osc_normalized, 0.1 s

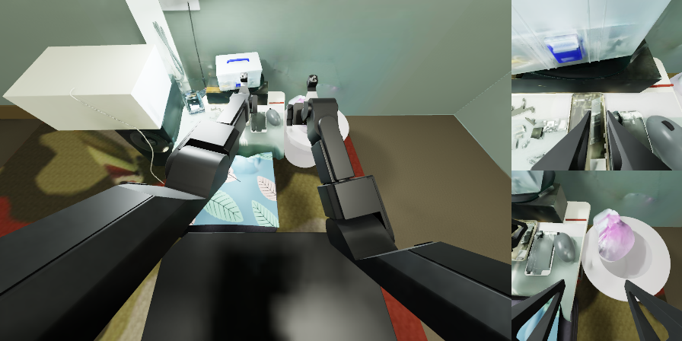R 676 -139 103, 67 0 -74, 0 -100 1, 87. L 821 69 42, 76 -5 -65, -5 -100 2, 24. Base. Camera 218 26 514, 50 1 -87, 0 -100 -1

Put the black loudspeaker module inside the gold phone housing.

[0.000, 0.000, 0.000, 0.000, 0.000, 0.000, -0.74, -0.014, 0.022, 0.047, -0.004, 0.004, 0.006, 0.45, 0.000, 0.000, 0.000]
